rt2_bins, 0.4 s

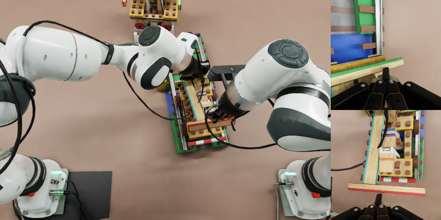R 146 -129 317, -4 21 -98, 17 -96 -21, 0. L 361 -118 190, 8 -53 -84, 15 -83 54, 0. Camera -93 19 1035, 35 1 -94, 0 -100 -1

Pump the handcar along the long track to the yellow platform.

0 126 127 107 128 128 128 255 135 130 161 128 128 128 254
